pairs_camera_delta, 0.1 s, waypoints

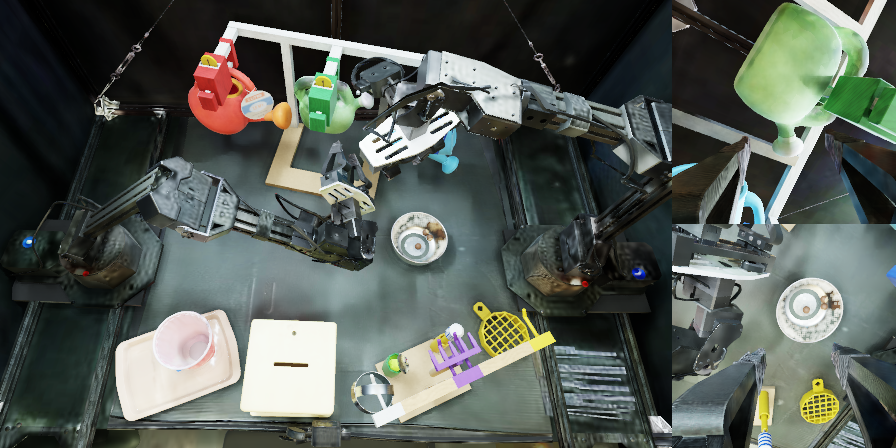R 107 -92 665, -1 30 95, 86 -48 16, 43. L 17 -142 821, -16 -90 40, -51 -27 -82, 51. Camera 840, 2 -45 -89

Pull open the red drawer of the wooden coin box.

R: position x=+49 y=+49 z=+24 rotation rx=-7.3 ry=+2.6 rz=-1.1 grip=+1 | L: position x=-22 y=+29 z=+4 rotation rx=-10.5 ry=-0.9 rz=-8.2 grip=+1
